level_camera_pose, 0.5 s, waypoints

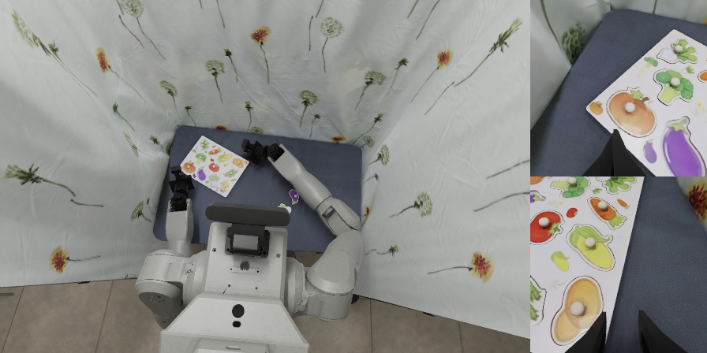R -82 1320 563, -73 63 25, 32 -1 95, 25. L -376 1292 443, -16 56 82, 98 0 19, 0. Camera 1371, 2 95 32, 100 -2 0
R479830391427563525532499595025 L406823361484556582598500519000

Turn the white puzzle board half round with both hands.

R479833392426563525532500595026 L404833363484559579598500519000
